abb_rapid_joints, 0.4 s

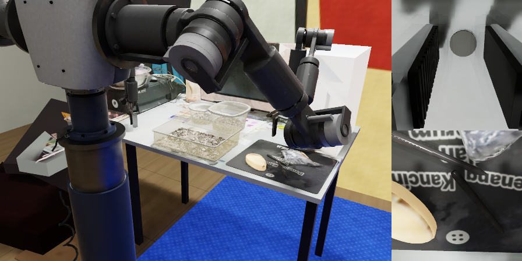R joints -57 63 89 -102 34 135 12, 455 -421 94, -4 2 -100, -3 -100 -2, 74. L joints 0 62 20 -94 92 -70 -36, 422 251 22, 0 0 -100, 50 86 0, 27. Camera -541 -698 539, 78 50 -39, 54 -84 0
T_ROB_R: MoveAbsJ [-56.9,63.1,89.2,-102.4,34.2,135.3,11.6], vmax, fine, tool0;
T_ROB_R: g_MoveTo 74.0;
T_ROB_L: MoveAbsJ [0.2,62.2,20.0,-93.6,91.8,-69.7,-36.1], vmax, fine, tool0;
T_ROB_L: g_MoveTo 27.2;

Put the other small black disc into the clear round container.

T_ROB_R: MoveAbsJ [-56.8,63.4,89.0,-102.5,34.1,135.5,11.8], vmax, fine, tool0;
T_ROB_L: MoveAbsJ [0.6,62.2,20.1,-93.3,92.2,-69.3,-36.0], vmax, fine, tool0;
T_ROB_L: g_MoveTo 28.6;
